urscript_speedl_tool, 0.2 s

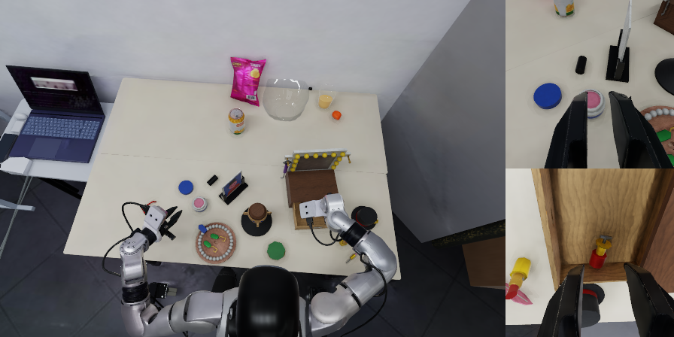R 260 902 238, 13 98 11, -11 -10 99, 31. L -227 827 218, 53 42 74, 81 0 -58, 16. Camera 1001, 1 92 40, 100 -1 0

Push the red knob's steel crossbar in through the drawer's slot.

speedl(in_tool([-0.038, 0.006, 0.023, 0.19, 0.03, 0.37]), a=5) # right
rq_move(158) # right
speedl(in_tool([0.000, 0.000, 0.000, 0.00, 0.00, 0.00]), a=5) # left
rq_move(201) # left
